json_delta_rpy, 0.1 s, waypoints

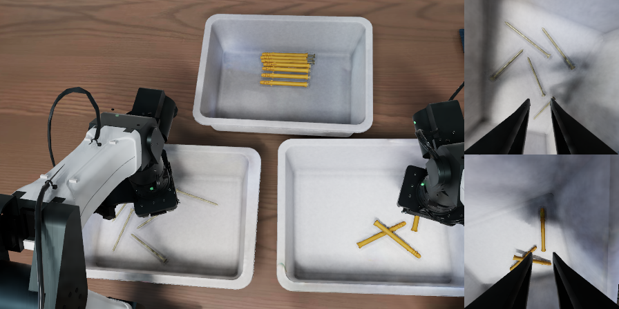R 241 -210 70, 10 -5 -99, -27 -96 2, 29. L 233 234 60, -5 7 -100, 95 31 -3, 30. Camera -5 10 873, 37 12 -92, 8 -99 -10

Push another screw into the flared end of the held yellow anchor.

{"right": {"position": {"x": -7.1, "y": 1.5, "z": -8.9}, "rotation": {"roll": 1.0, "pitch": 0.6, "yaw": 0.1}, "grip": 0.33}, "left": {"position": {"x": -0.8, "y": -0.3, "z": 0.1}, "rotation": {"roll": 0.0, "pitch": 0.2, "yaw": 0.0}}}
